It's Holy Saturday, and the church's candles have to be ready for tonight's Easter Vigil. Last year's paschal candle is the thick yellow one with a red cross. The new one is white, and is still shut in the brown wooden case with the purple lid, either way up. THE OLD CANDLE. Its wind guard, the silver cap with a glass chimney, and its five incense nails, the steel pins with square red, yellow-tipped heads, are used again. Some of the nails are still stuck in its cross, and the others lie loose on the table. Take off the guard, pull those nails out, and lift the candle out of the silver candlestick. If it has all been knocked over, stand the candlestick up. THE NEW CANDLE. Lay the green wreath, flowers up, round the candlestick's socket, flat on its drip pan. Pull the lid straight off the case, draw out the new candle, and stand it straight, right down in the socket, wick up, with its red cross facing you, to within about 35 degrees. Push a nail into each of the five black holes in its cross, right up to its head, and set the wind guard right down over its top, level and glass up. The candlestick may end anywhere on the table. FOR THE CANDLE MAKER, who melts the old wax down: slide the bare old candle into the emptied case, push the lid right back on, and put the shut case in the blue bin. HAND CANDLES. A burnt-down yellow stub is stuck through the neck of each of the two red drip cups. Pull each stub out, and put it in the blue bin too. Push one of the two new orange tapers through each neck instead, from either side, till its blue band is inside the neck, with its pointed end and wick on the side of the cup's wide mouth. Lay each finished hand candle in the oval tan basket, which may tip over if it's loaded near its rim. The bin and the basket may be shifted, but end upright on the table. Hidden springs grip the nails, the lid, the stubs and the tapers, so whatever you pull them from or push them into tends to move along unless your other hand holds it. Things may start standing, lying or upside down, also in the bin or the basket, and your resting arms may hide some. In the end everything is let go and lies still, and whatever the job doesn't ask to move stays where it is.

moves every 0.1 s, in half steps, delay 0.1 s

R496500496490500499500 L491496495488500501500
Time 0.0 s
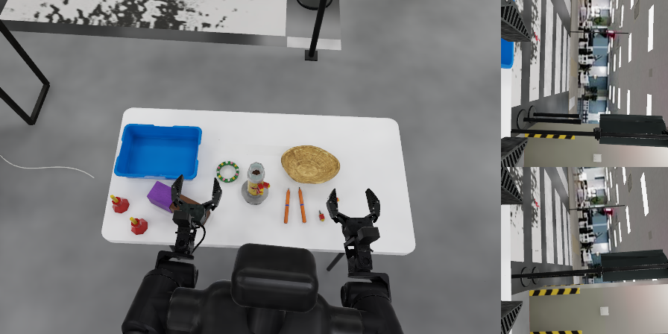C564 R585760363496501600600505503108e580756211 L461768376509495600600499491108e440763228

R493498491478500499500 L483494488478500501500
R489488487470500499500e565480494 L472480481471500505500e426474479
R488484484466500498500e577484509 L468482478465500506500e408472491
R482484484466498494500 L473474477463504508500
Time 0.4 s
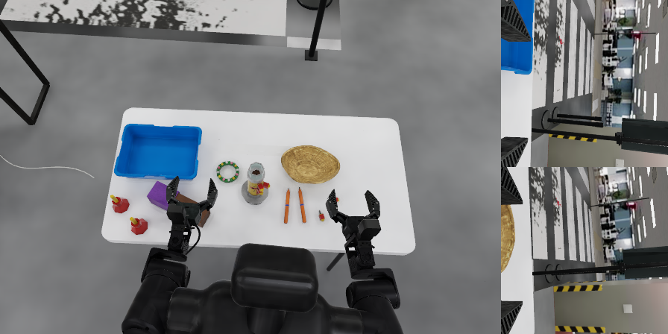C564 R583762360497524597600507501108e586756213 L456768373508518598600498492108e433761227

R485480486466500494500 L470474478463502506500
R487476488466500496500e519540597 L464468482465500506500
R493468493470500497500e493554642 L464466484467500506500e474526586
R497468494470500495500 L459464485467500506500e495538630
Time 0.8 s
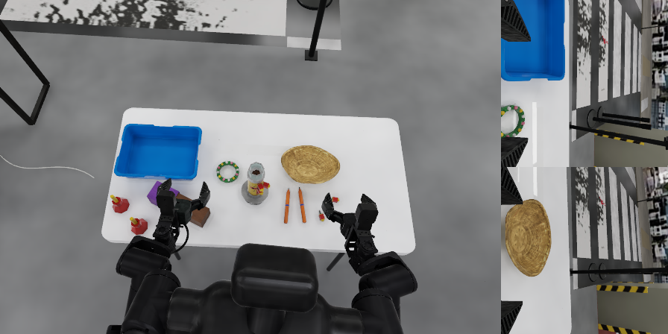C564 R579763355497551586600504501108e591760228 L451767367510547588599497490108e425762236

R496466498470502499500 L453464488467498508500
R496470498466502498500e629454640 L453462490467498506500
R496480485454500495500e694404617 L448470484459500509500e322404614
R499488474442500493500e737344610 L439468473448502510500e276340593
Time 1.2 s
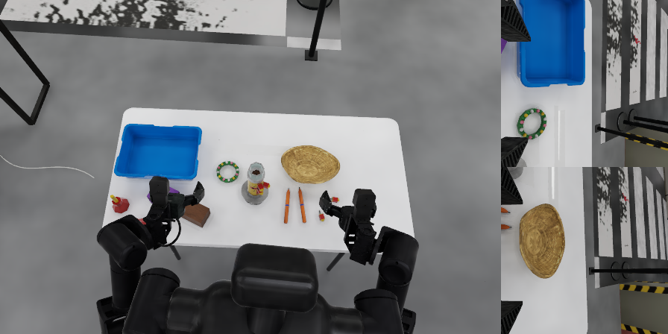C564 R575758356496561579600506500108e601757250 L448764366509561578599498490108e415759255

R508504463434502492500e730302603 L430470466440500511500e273300580
R526516467447506488500e661334569 L433484468448496510500e326320558
R529512477463506486500e589374551 L435490472450494510500e368326545
R503502488475500493500 L454496483465496510500e422364533
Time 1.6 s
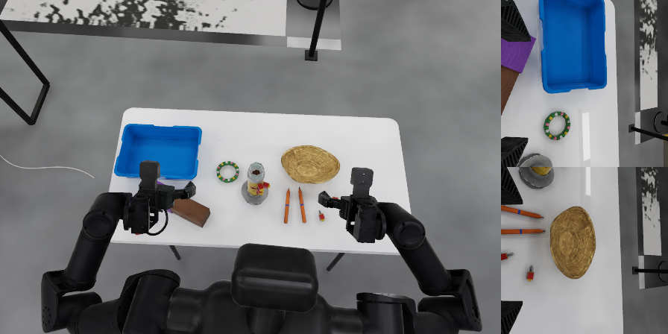C564 R575758350499583555600503497108e628734264 L439759361507581558599499489108e389737265

R499496494480500496500 L473500487475498505500
R500494498486500496500e523440529 L483500490484500502500
R502494498488500497500 L485498494486500502500
R500494498488500499500 L487496492486500502500e482438512
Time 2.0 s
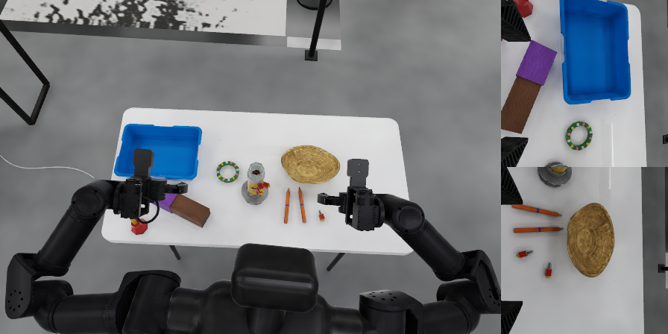C564 R574758349500589545600501498108e634721271 L436758358505589546599499489108e380719270

R498496498488502499500 L485496494486498502500e484436512
R498496496488502499500e509452523 L485498492486500502500
R502496498492500497500 L491500495490500501500
R504496502 L496500498
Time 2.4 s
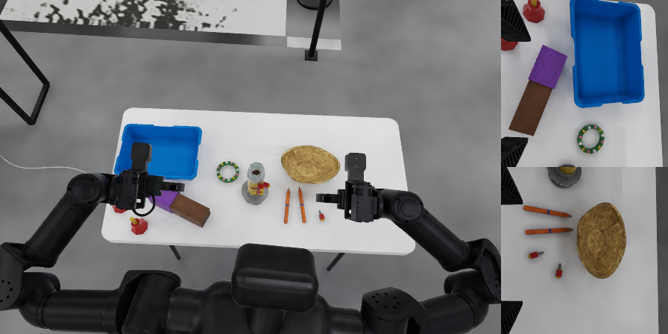C564 R574758348501593537600500497108e635715275 L433757357504593538599500490108e378710272

hold
Re504490500
Re504490498
hold
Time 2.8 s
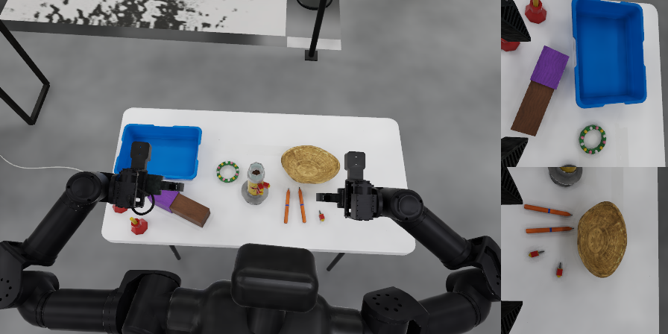C564 R574758348501593537600500497108e635713276 L433757357504593537599500490108e378709272

hold
hold
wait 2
R473502511506498501495
R443506520510496501495
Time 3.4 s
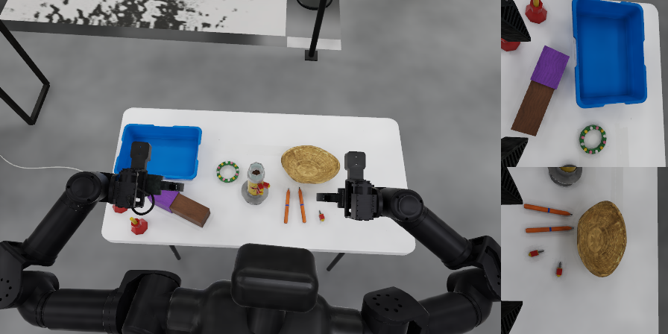C564 R573758349502592539600499497108e635713277 L433757357504593537599500490108e378709272

R448508510506494503495
R450506510508494501493e489500525
R441506519512496501494e482500534
R425508517512492501500
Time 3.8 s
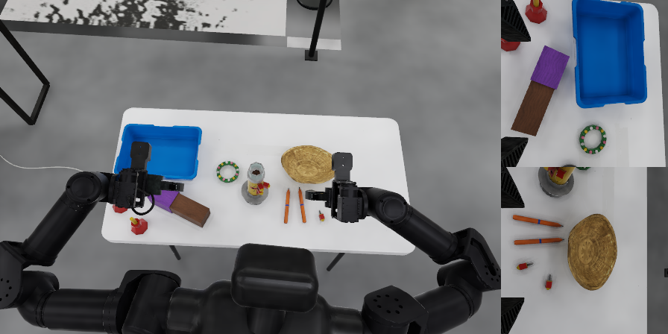C564 R562759353500589545600501500101e631717282 L433757357504593537599500490108e378709272

R448506510506494501500
R448508510506494501491
R439508521512494501491e474502537
R425512519512494501492e469500545
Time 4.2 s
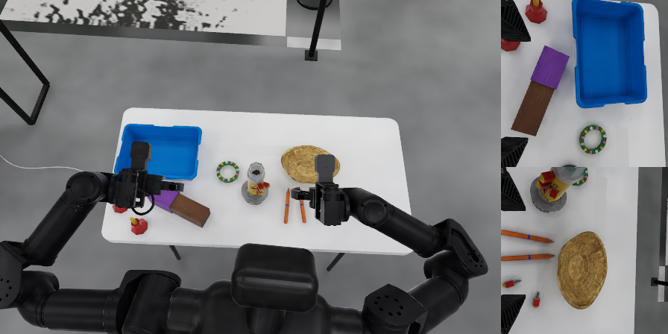C564 R550761356497586551600502504094e626720289 L433757357504593537599500490108e378709272

R452506511508496499500
R450506510508494499494
R441506519510494499495
R425512519510494501500e457506541
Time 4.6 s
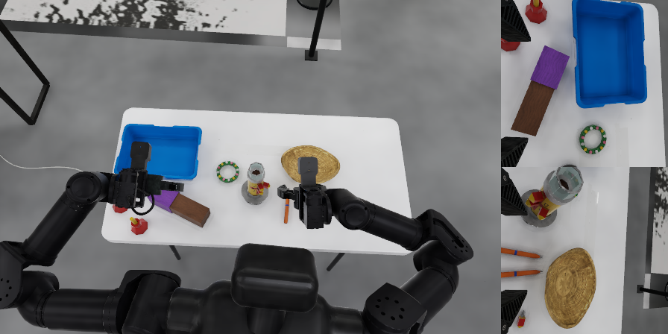C564 R539762359495582558600501508087e620721296 L433757357504593537599500490108e378709272

R452508513506496501500e476490531
R452508513508494501500
R441506521512496501500
R425512517510494501500
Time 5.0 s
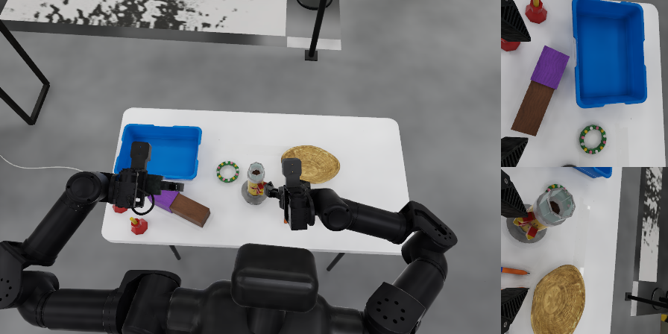C564 R527762363492577563599501511086e613722302 L433757357504593537599500490108e378709272

R452512511506496499500e469498527
R456514513506496499500e471494525
R451510520510496499500
R446512516508494501500
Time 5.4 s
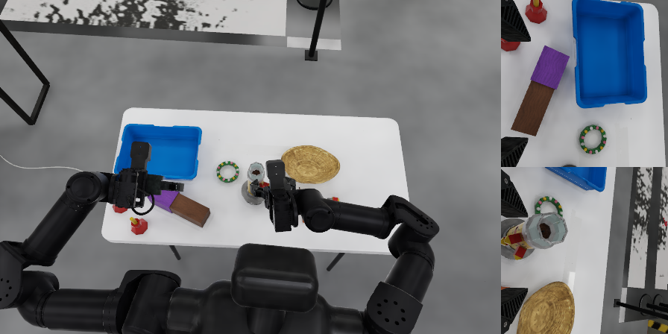C564 R517764367491573568599500513086e605724306 L433757357504593537599500490108e378709272

R456512513506496501500
R475510509
R487514509e491490511
R492518513e497486510
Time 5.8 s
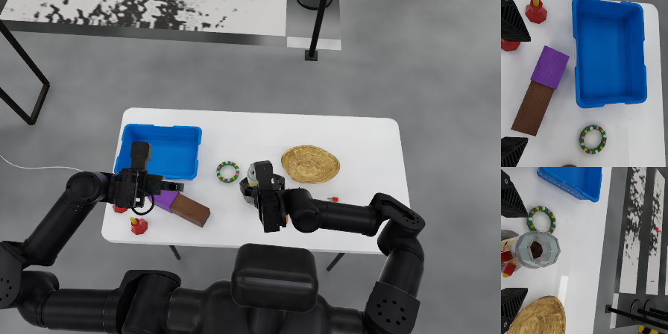C564 R511766369489571570599501515086e600725309 L433757357504593537599500490108e378709272

R496516516
R496512514
R497510512
R495510511
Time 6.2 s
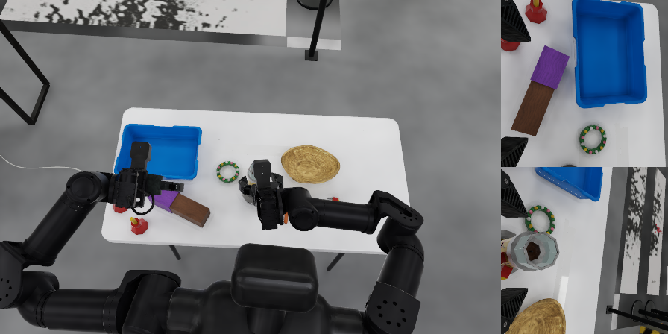C564 R510769371489571570599500515085e599724310 L433757357504593537599500490108e378709272

R495512511
R497510510e499488508
R498506504e501488506
hold
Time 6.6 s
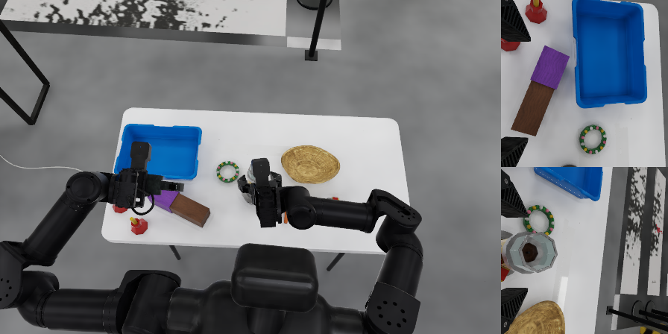C564 R510770373489571570599500515085e599723311 L433757357504593537599500490108e378709272

hold
hold
R499512512
R497520524
R499524526
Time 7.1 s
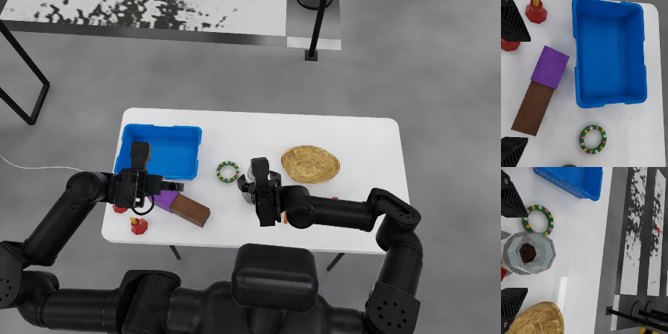C564 R509772375489571570599501515085e598723311 L433757357504593537599500490108e378709272

R498522520
R498518516
R499512508
R499510506
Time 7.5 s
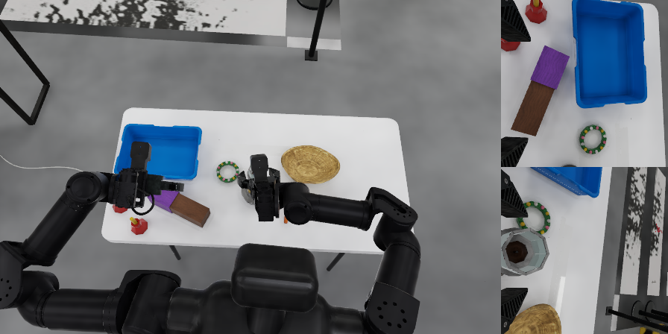C564 R509775379489571570599500515085e597723312 L433757357504593537599500490108e378709272

R497512506
R497514508
R497514508e497494506
R499514510e497492506
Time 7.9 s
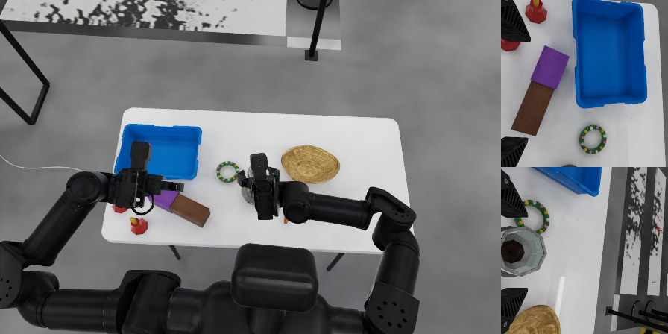C564 R508777380489571570599500515085e596723312 L433757357504593537599500490108e378709272

R499508508
R500502504500498500463
R498500500500498500463
R502500500500500498470
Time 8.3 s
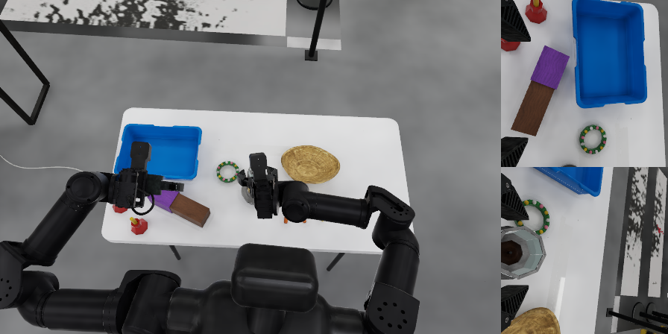C564 R508778382488571570599501516063e596722313 L433757357504593537599500490108e378709272

R502502498500500498487
R500500498500500500486
R500500500500500500486
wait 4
R500490500
R500478500
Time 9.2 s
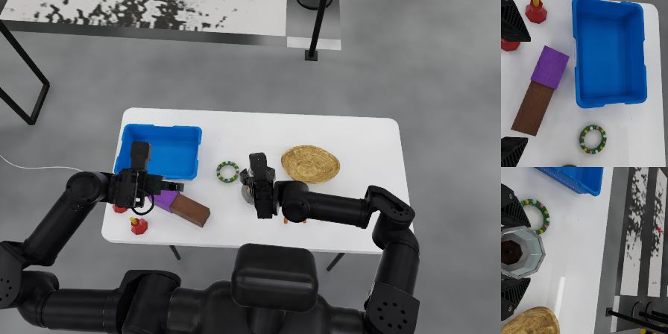C564 R508778381489571569599500516063e596722313 L433757357504593537599500490108e378709272

R500462502
R500450504
R518442498502496500490
R537436492502494500490
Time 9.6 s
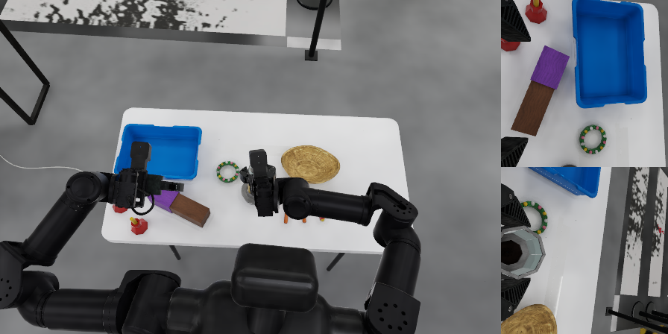C564 R509771380488572569599500517063e599719312 L433757357504593537599500490108e378709272

R559458491502494502490
R566482486502490502490
R570498484502492500490
R568502484502492500490
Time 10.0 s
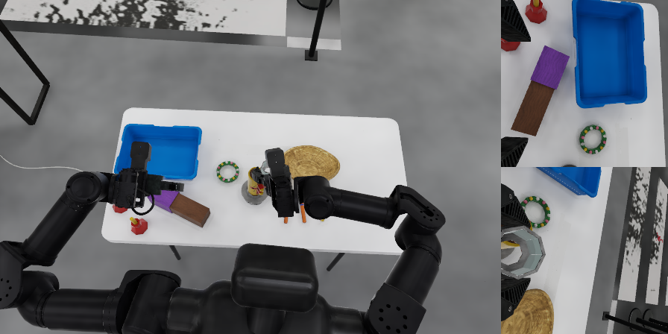C564 R522766377484571568597500523063e612714306 L433757357504593537599500490108e378709272

R569508482500490500490
R573514482500492500490
R548510487
R548514485500494500490
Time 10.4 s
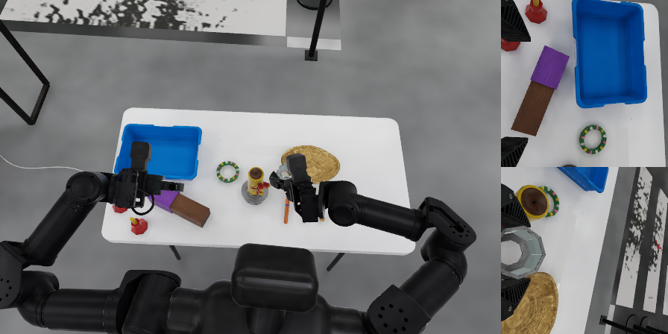C564 R534768374480571568596500528063e624710296 L433757357504593537599500490108e378709272

R555518480500490500490
R577524481500492498490
R546516485
R548518485500496500490e528498453
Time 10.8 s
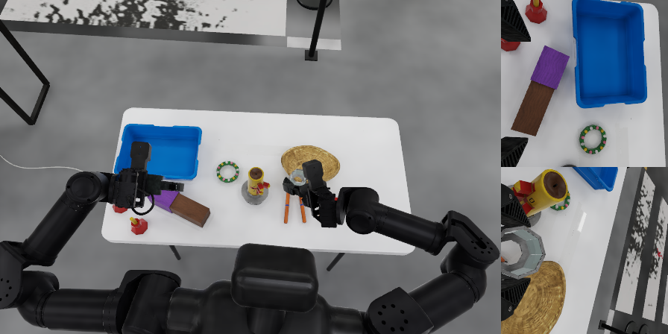C564 R545771371476571567594500534063e632708286 L433757357504593537599500490108e378709272

R552522482500492500490
R575528481498494498490
R548516487
R546520485500494500490
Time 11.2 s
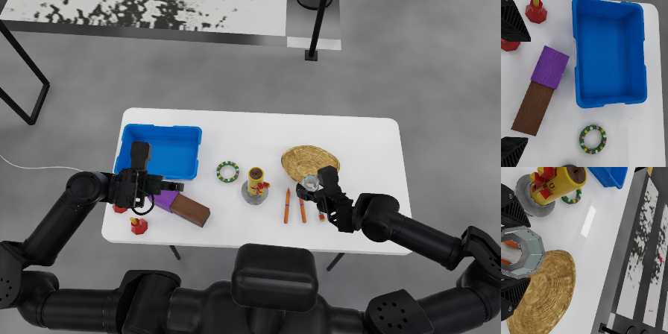C564 R556775368473571565592500539063e637706275 L433757357504593537599500490108e378709272

R550524482500490502490
R573532480498494500490
R550522490
R550524490500496498490
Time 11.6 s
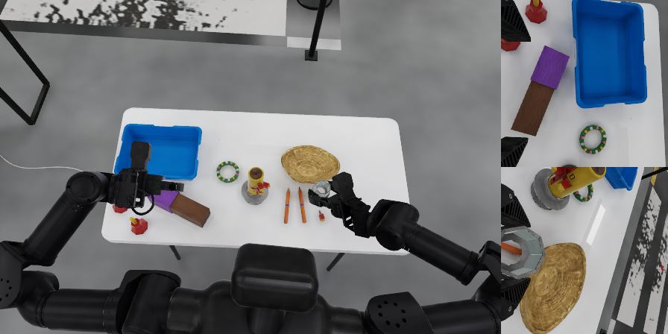C564 R565780365469571563590500544063e641702266 L433757357504593537599500490108e378709272

R552528484502492500490
R573536480500494500490
R548526485
R550526490498498498490
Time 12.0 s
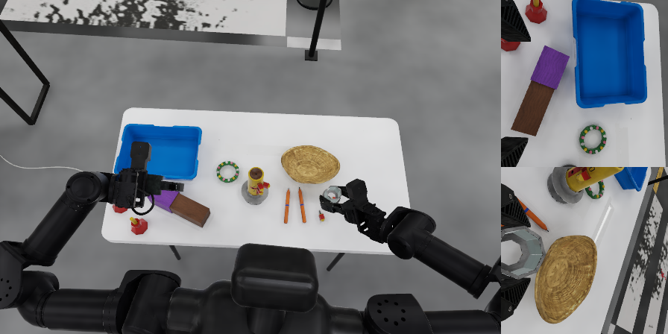C564 R575786362465571562587500549063e642700259 L433757357504593537599500490108e378709272

R550530486500492500490
R569540482500494500490
R548530485
R546530487498496500490
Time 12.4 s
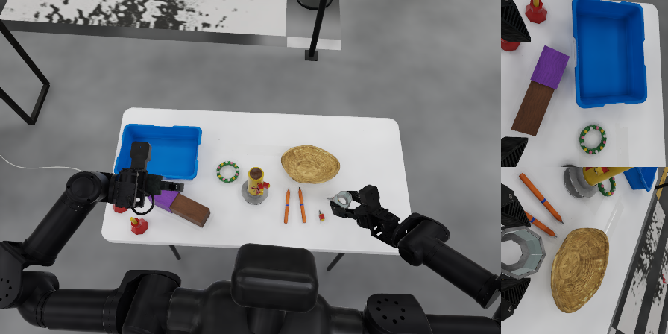C564 R585791359463571560585500553063e643698255 L433757357504593537599500490108e378709272

R550532486500492500490
R571542482498494498490
R546530485
R544530489500496500490
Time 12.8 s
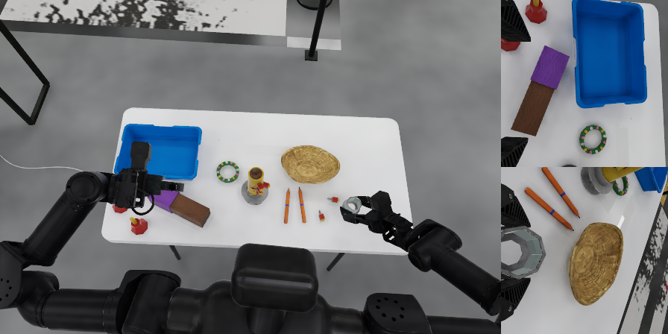C564 R595798356460571558582500557063e643698253 L433757357504593537599500490108e378709272

R548536487502492500490
R565550481498494498490
R540534487
R536534488500496500490
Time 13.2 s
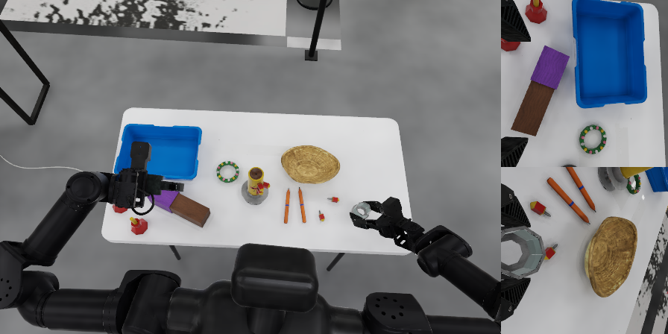C564 R604805354458571556580500560063e643700254 L433757357504593537599500490108e378709272

R540542487502492502490
R552554482498492500490
R532536488
R521530494
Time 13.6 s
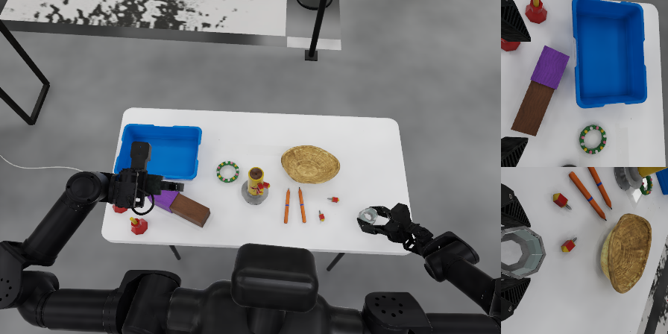C564 R612812351454571554577501564063e642704256 L433757357504593537599500490108e378709272

R517532496502496500490
R519538492
R515532492
R511524495
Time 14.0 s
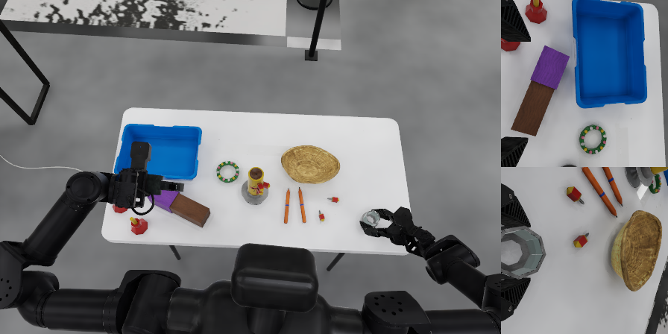C564 R615818350454570554576500565063e641707259 L433757357504593537599500490108e378709272

R504520496
R500516498
R498516500e496518498
R500516500e496518498
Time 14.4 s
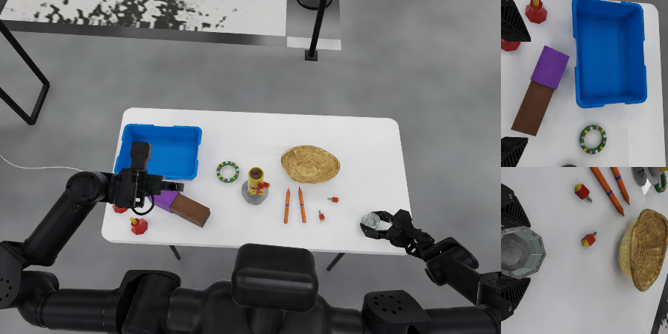C564 R616821350454571554575500566063e640710260 L433757357504593537599500490108e378709272

R500516498
R500516498
R498506502500498500521
R498502502500498500521
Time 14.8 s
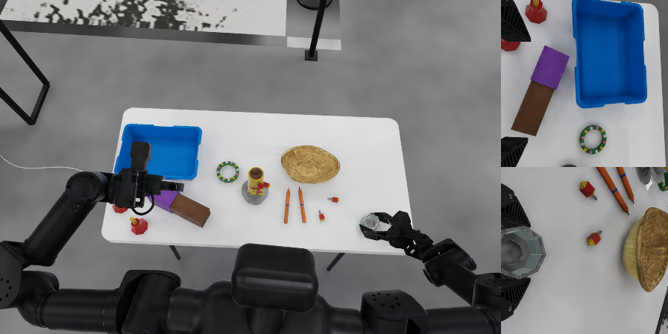C564 R616824350453571553575500566065e640712260 L433757357504593537599500490108e378709272

R498500502500498500518
R500500502500500500508
hold
hold
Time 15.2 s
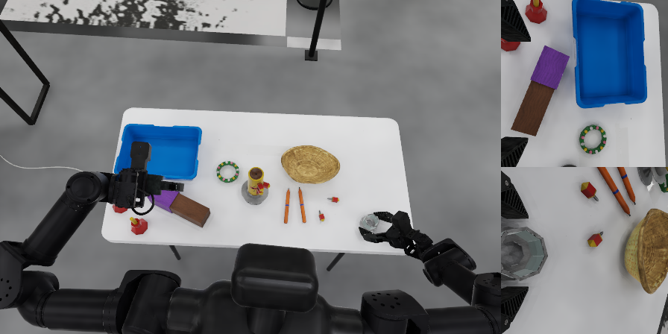C564 R616824350453571553575500566083e640712260 L433757357504593537599500490108e378708273

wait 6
R509478489 L510500501500510502500
R519458478 L522500501500522502500
R532446471 L530498501502532504495
R530446469 L536498502502538504495
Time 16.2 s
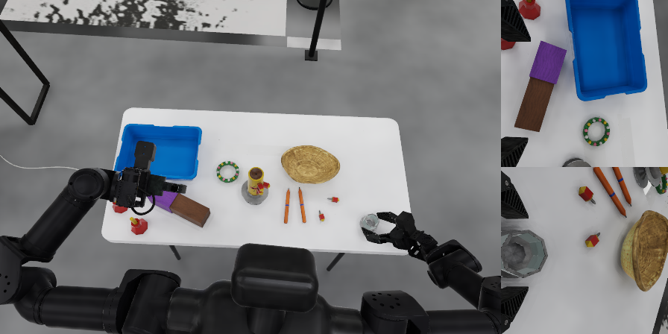C564 R619818346453571553575500566083e641708257 L437758357509593537597501476108e378702276

R518468480 L538496500500540504492
R507488493 L536498500500540504494
R496498498 L534498502500540504495
R500498498 L538500500500540504500
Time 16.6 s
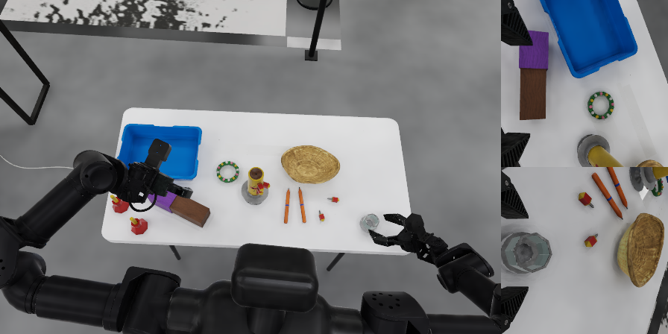C564 R621814344453571553575500566083e642703253 L446757358518593533586502448100e380689281

L538500500500540504500
L540502501500540504500
L542500503500540504493
L544502503500540504493
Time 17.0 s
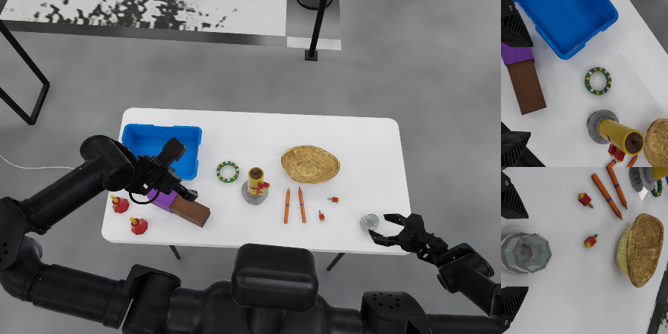C564 R621814344453571553575500566083e642703253 L454757358524593526567504426098e383678288

L542502503500540504493
L542504503500540502495
L542504505500540502500
L542506505498540504500
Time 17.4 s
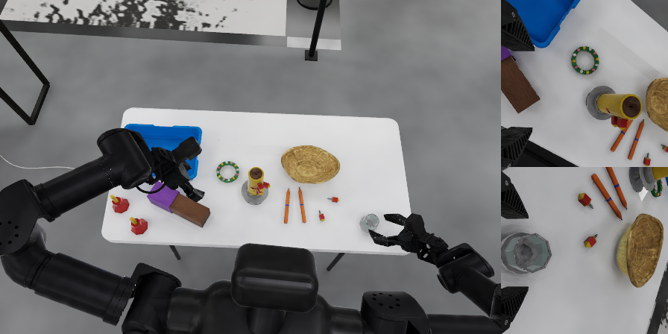C564 R621814344453571553575500566083e643703253 L462757359529594519542505410091e389672294

L541504509498540504494
L541506511500540502494
L541508511500538502493
L541508511500538502500
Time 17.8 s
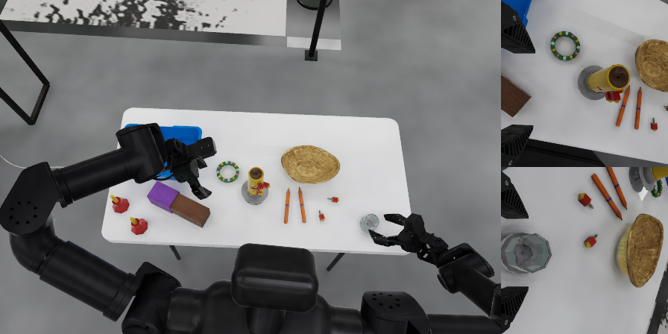C564 R621814344453571553575500566083e643703253 L471758361531595509514505401085e396667302

L541506515500540504500
L539508515500540504500
L540508517500540502494
L540510517498540502494
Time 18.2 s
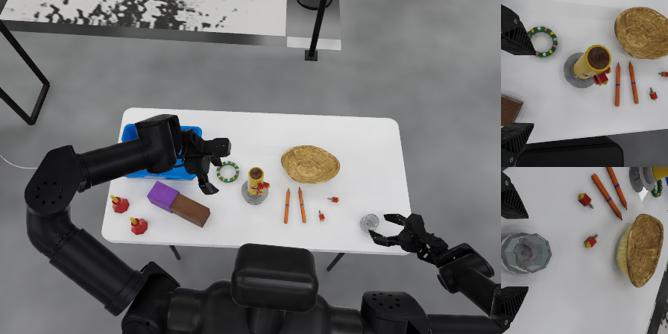C564 R621814344453571553575500566083e643703253 L479759364530595500485505401083e404665310

L540510521500538502495
L540510523500538502500
L540510523500540504500
L542512523500540504500
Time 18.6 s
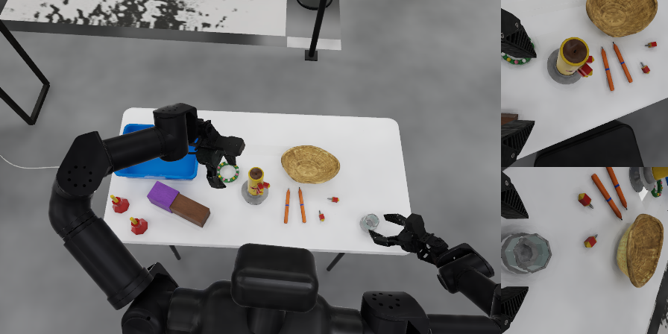C564 R621814344453571553575500566083e643703253 L487761368527596491456504410078e415667319

L541512525500538502500
L541512527500538502500
L541512527500540502500
L543512527500540502500
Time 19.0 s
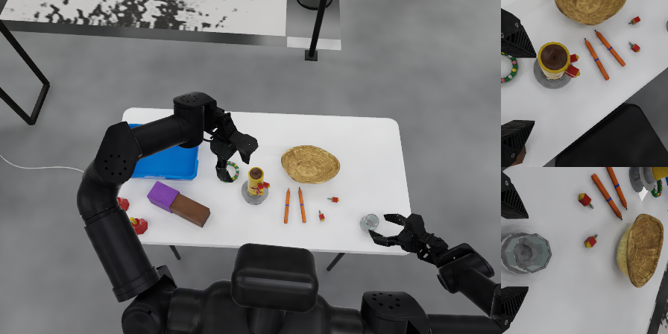C564 R621814344453571553575500566083e643703253 L496763372521596483432502427078e429673328

L541514529500538502500
L541514529500538502500
L541516529500536502500
L537516526500532502500
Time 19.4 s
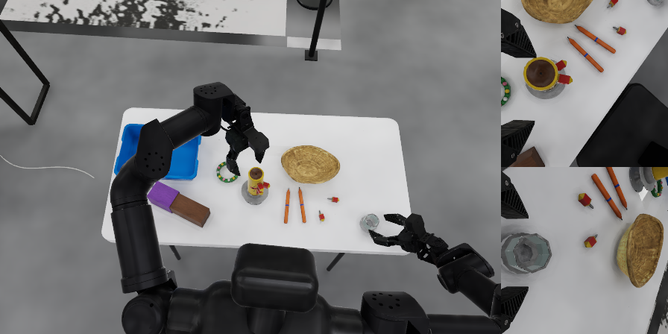C564 R621814344453571553575500566083e643703253 L504765377514596477414500449078e444682334

L526512519502522500500
L513518510502508500500
L504522500e504526502
L502522496500502500500e498524502
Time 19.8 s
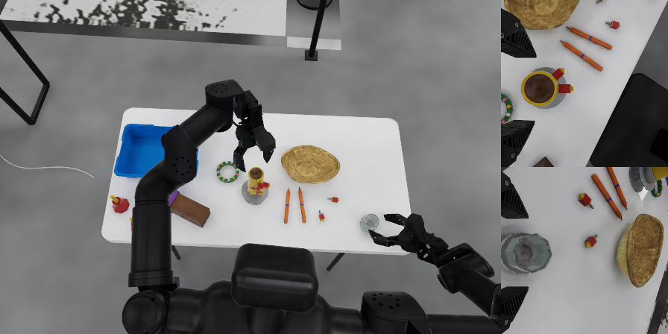C564 R621814344453571553575500566083e643703253 L507769380510597478409500458078e454691335

L509516493
L506514497
L504514496500502500500
L502516496
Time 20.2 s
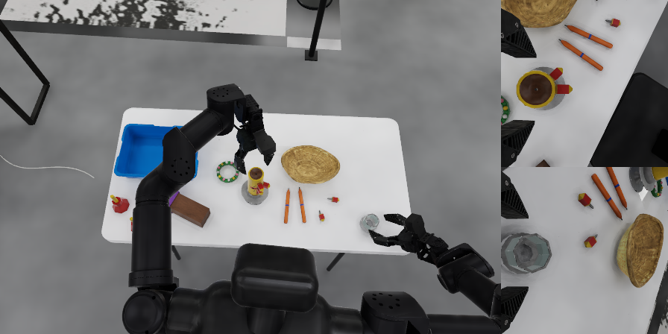C564 R621814344453571553575500566083e643703253 L508772379511597477409501458078e454693335

L502516496
L500510498
hold
hold
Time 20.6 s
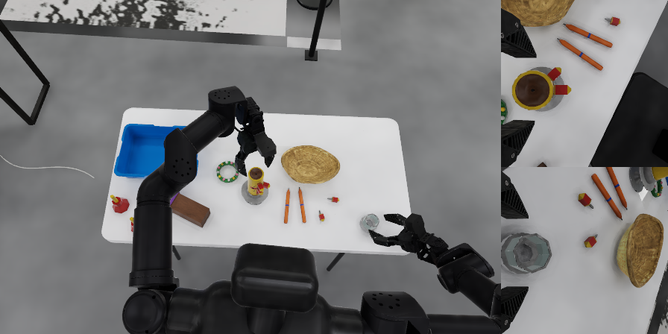C564 R621814344453571553575500566083e643703253 L509774378511597477409501458078e454695335

hold
L500514496500504502500
L499530494
L499536492
L499530494
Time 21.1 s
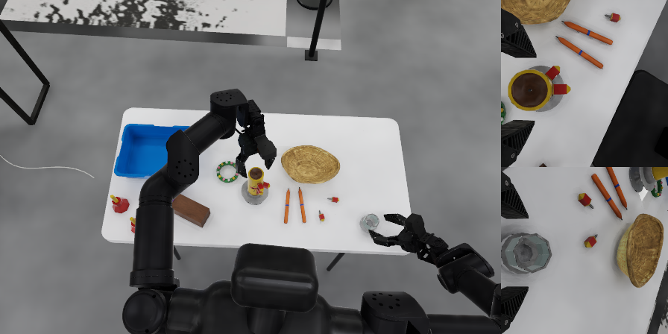C564 R621814344453571553575500566083e643703253 L509778378510597477408500460078e455696335

L501522494
L500514496
L500512496
L500514498
